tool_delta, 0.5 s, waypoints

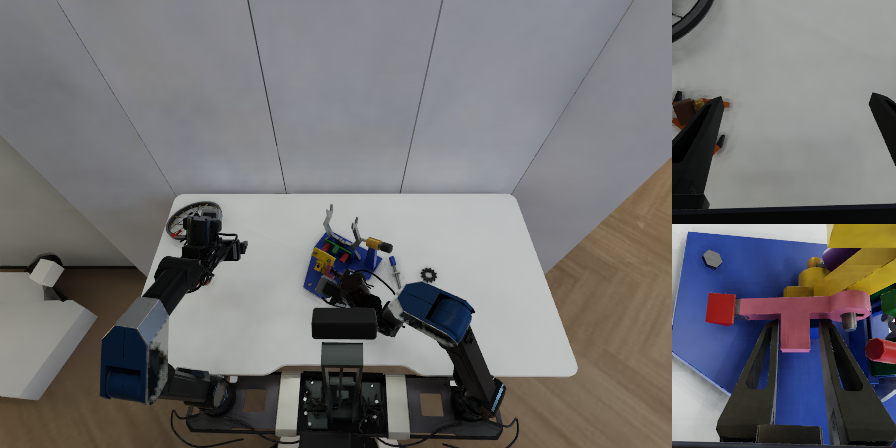R -20 912 446, -52 45 72, 45 -57 69, 26. L -293 777 476, 1 71 70, 100 -1 -1, 95. Camera 951, -1 82 57, 100 1 0

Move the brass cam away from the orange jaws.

R502501464500500501501 L500500500500500500502
